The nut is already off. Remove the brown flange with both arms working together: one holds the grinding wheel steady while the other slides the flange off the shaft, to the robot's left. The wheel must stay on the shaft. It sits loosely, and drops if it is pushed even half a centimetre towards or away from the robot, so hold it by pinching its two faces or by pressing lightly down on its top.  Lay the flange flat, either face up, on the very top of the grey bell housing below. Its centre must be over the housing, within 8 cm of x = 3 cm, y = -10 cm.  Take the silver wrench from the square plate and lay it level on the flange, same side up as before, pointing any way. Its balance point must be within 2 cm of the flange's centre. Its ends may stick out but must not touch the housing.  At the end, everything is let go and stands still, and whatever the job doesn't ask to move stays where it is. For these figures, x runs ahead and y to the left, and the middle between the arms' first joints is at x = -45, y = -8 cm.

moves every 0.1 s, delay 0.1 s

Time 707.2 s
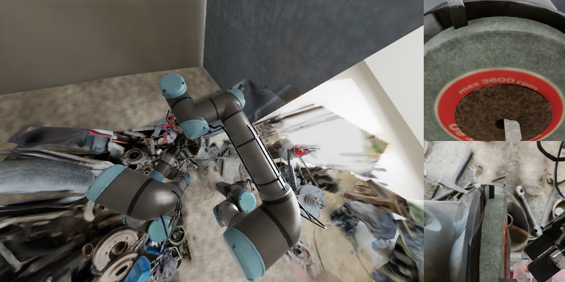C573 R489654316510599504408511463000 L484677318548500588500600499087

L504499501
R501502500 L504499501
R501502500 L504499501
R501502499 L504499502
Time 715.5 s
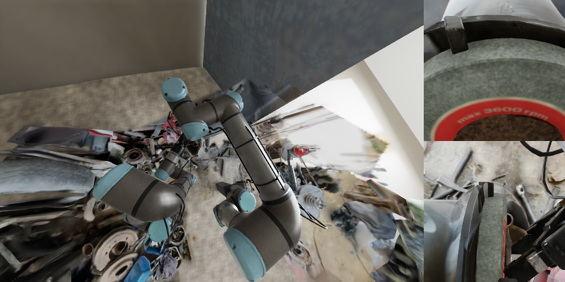C573 R489657316510599504408510463000 L489677320548500588500600499087

L499499500500500500487
L500500500500500500487
L500500500500500500490
L500500500500500500492
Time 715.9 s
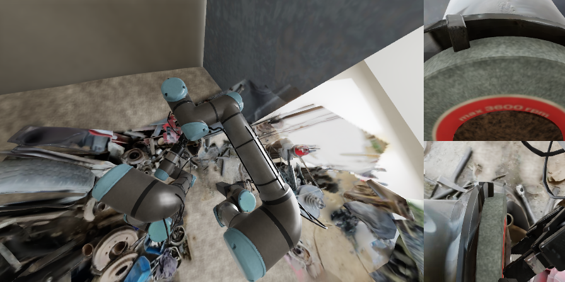C573 R489657316510599504408510463000 L489677319548500588500600500076

L500500500500500500492
L500500500500500500492
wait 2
L499500500
L498500499
L496500499
L495500498
L493500498
L492500497
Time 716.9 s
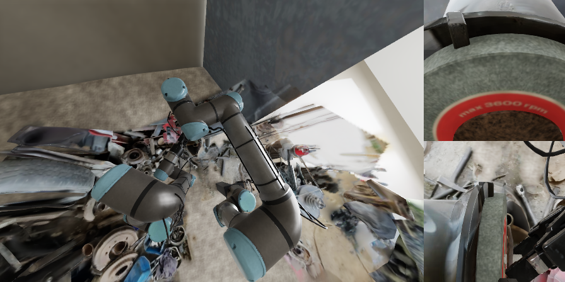C573 R489657316510599504408510463000 L488677319548501588500600499076

L491500497
L491499496
L490499496
L489499495
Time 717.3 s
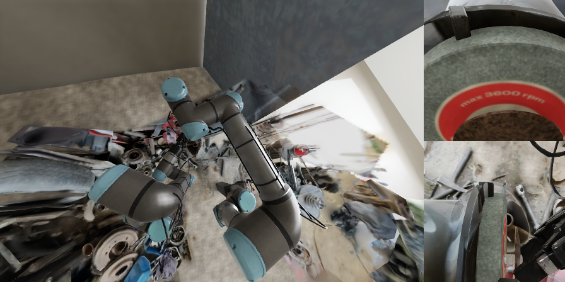C573 R489657316510599504408510463000 L486677318548501588500600499076

L487500495
L486500494
L484500494
L484501492500500502490
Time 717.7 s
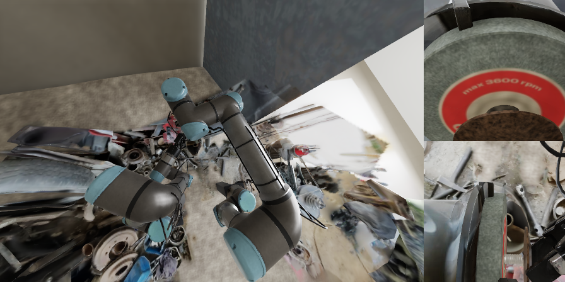C573 R489657316510599504408510463000 L483677317548501588500600499076

L484502491499500505490
L485504490499500507490
L485506489498501509490
L486507489498501510490
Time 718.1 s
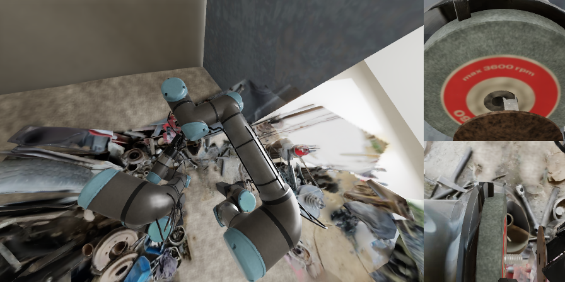C573 R489657316510599504408510463000 L479677315548503588496600499076

L487508488497501511490
L488509488497501512490
L489510487497501513490
L490511487497502513490
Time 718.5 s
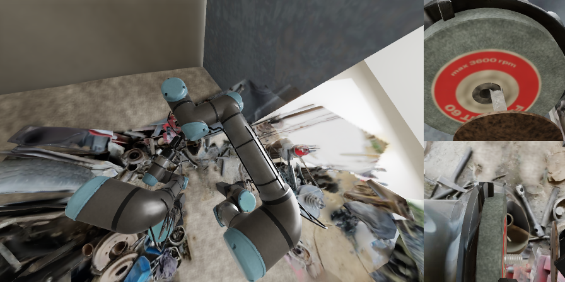C573 R489657316510599504408510463000 L476679312548509587488599497076

L491511487497502513490
L494509490497501510490
L495509490497501509490
L495509491498501509490
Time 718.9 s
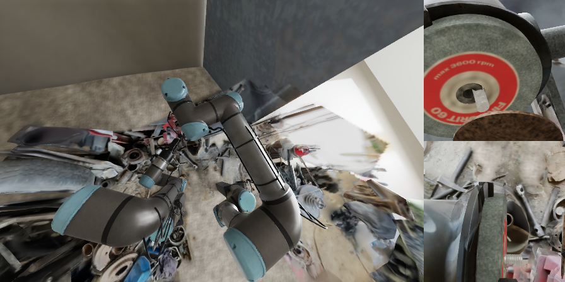C573 R489657316510599504408510463000 L474681309548516586478597495076

L495508492498501508490
L496508492498501508490
L496508492498501507490
L497508493498501507490
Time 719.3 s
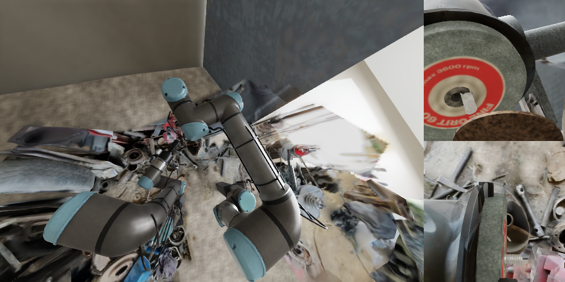C573 R489657316510599504408510463000 L473683307548520585471595494076

L497507493498501506490
L498507494498500506490
L498506495499500505490
L498506495499500505490
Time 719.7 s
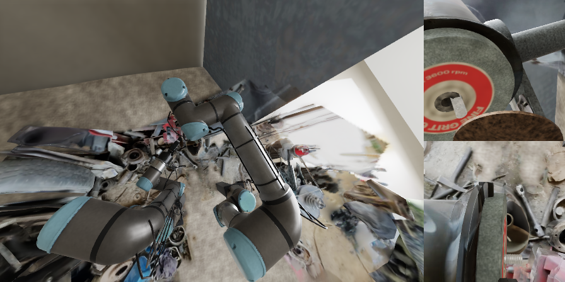C573 R489657316510599504408510463000 L472685305547524585466594492076

L499505496499500504490
L499505496499500504490
L499504496499501504490
L500504497499501503490
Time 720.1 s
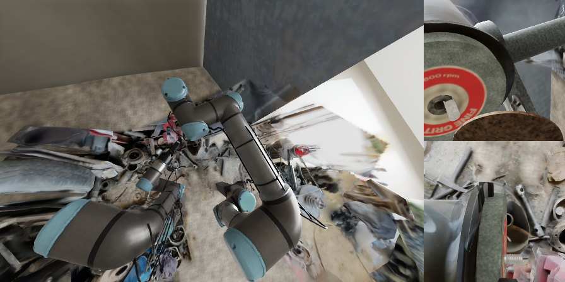C573 R489657316510599504408510463000 L471686304546527585462592492076

L500504497499501503490
L500503498
L500503498499500503490
L500503498
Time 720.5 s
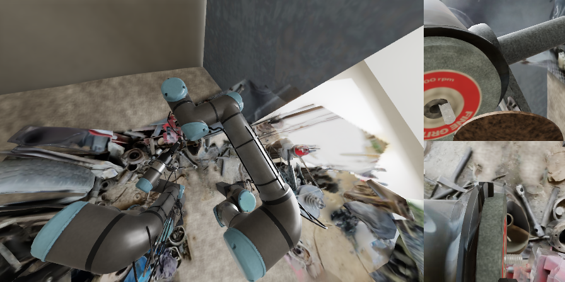C573 R489657316510599504408510463000 L471687303546528584460591491076

L500503498
L500504497500500503490
L500504497
L500504497500500503490
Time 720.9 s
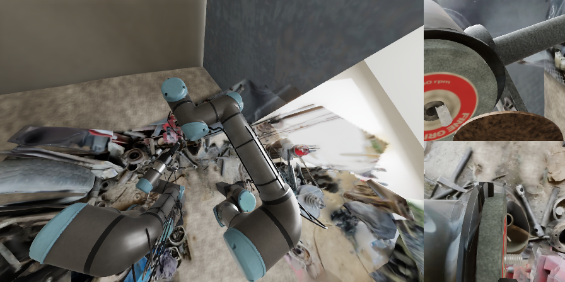C573 R489657316510599504408510463000 L471688303546530584458590491076

L500503497
L500502498499500502490
hold
hold
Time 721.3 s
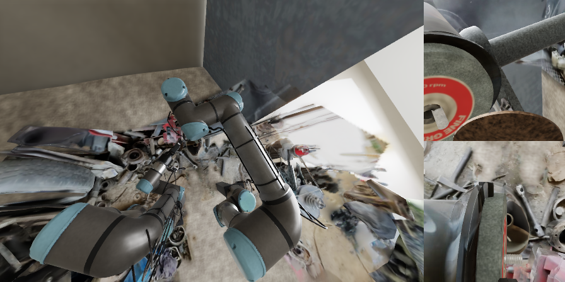C573 R489657316510599504408510463000 L471689302545530584457590491076

hold
hold
hold
hold
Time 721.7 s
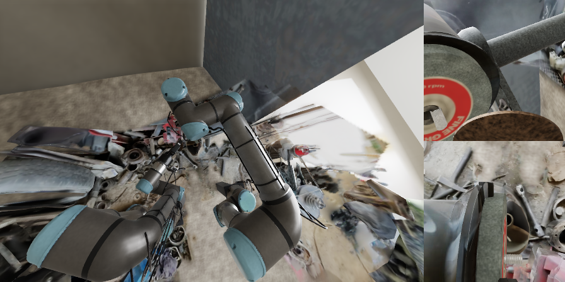C573 R489657316510599504408510463000 L471689302545531584456589490076

R501488499
R501476499
R508453499
R514434499
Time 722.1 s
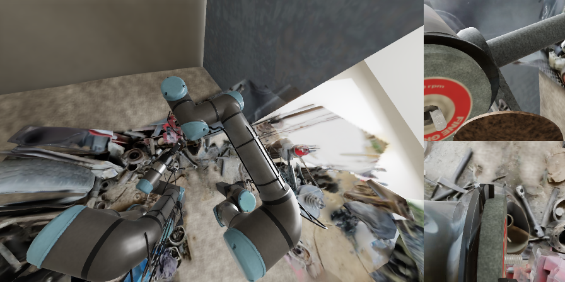C573 R489654316510599504408511463000 L471689302545532584456589490076

R528424499501500500540
R541419499501500500540
R536437499501500500540
R544438499501500500540
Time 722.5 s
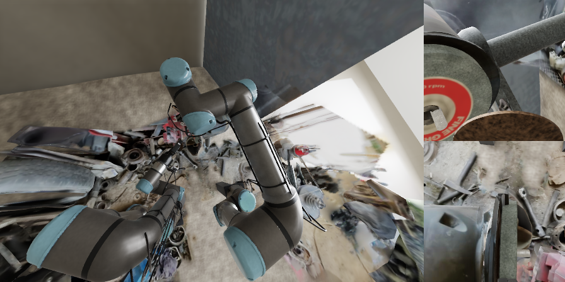C573 R494639316510599504408511463005 L471689302545531584456589490076

R550439500500500500540
R557435501500500500540
R562430501500500500540
R549445500500500500540
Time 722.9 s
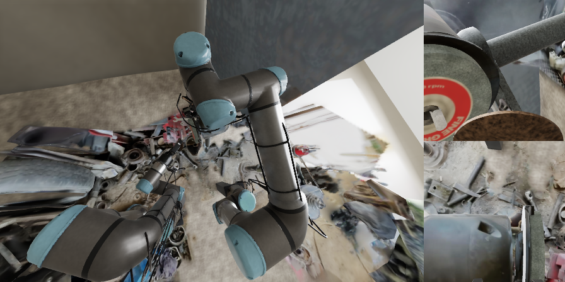C573 R508622316510599504408511463046 L471689302545531584456589490076

R534462499500500500540
R520478499500500500529
R510489499500500501514
R505494499500500501508
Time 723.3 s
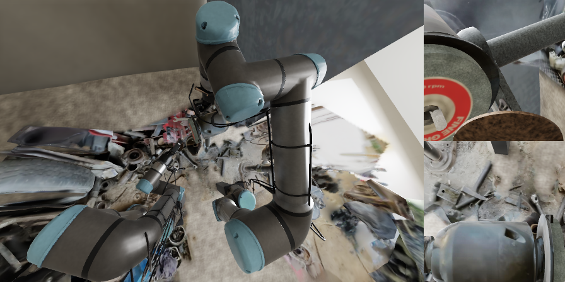C573 R515613316510599504408511464082 L471689302545531584456589490076

R503497500
R502498500
R502498500
R501498499
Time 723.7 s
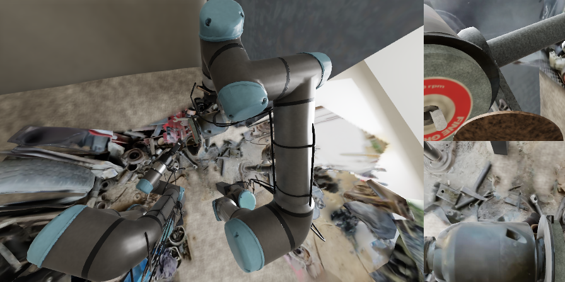C573 R516612316509600504407510464087 L471689302545532584456589490076

R501498499
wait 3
L502508504499500503490
L507529514495500510490
L514560527490500522490
L521595536484500535490
L527622538481503549490
L522602529484503542490
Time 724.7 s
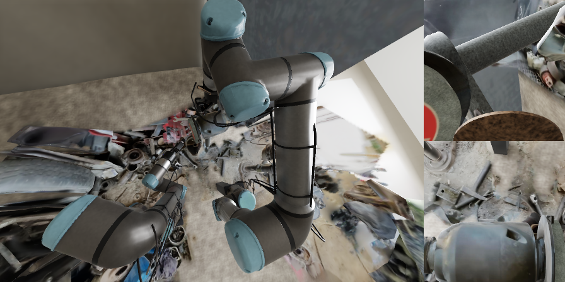C573 R516612316509600504407510464087 L474701308539544581443580484076

L523610522483507550490
L522609513484510556490
L521607507485514561490
L518595502487516559490
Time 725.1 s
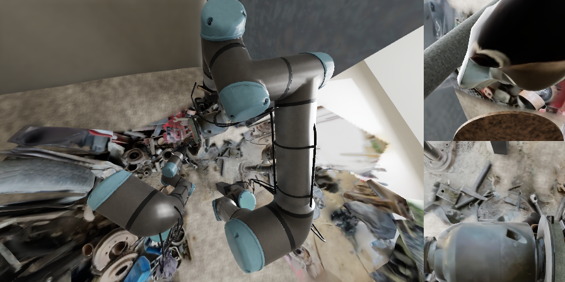C573 R516612316509600504407510464087 L480728314519567572415548478076

L513572499490514548490
L508546498494510533490
L505526499496506520490
L502514499498504511490
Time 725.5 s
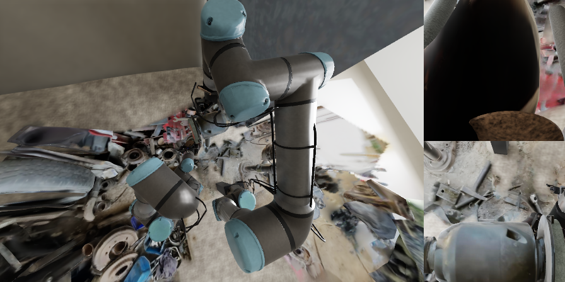C573 R516612316509600504407510464087 L484747314496576565401507486076

L501507500499502506490
L500504500500501503490
L500502500
hold
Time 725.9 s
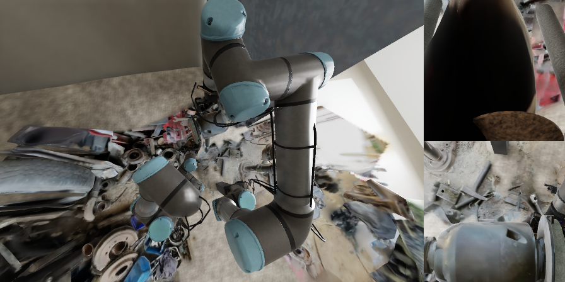C573 R516612316509600504407510464087 L484749314493577564401500488076

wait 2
L500501499
L500502499
L500503499
L500504499
L500505499
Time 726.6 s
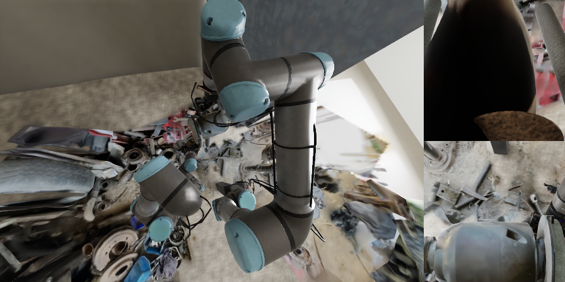C573 R516612316509600504407510464087 L484750314492576564401500488076

L500505499
L500505499
L500504500
L500500500
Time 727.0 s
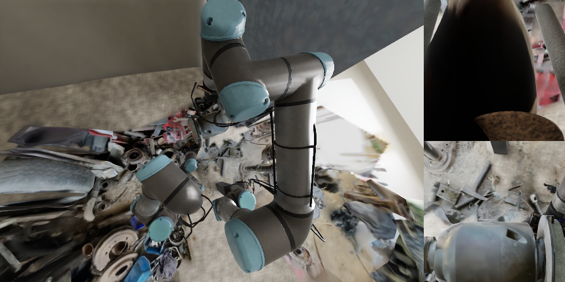C573 R516612316509600504407510464087 L484751314492576564401500488076

hold
L500499499
L500498499
L500497499
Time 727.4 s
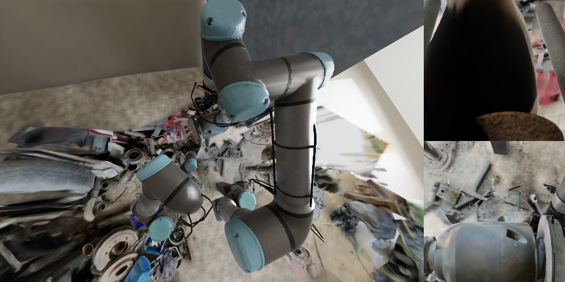C573 R516612316509600504407510464087 L484751314492576564401500488076

L500497500
L500498500500500500514
L500498500500500500511
L500499500500500500511
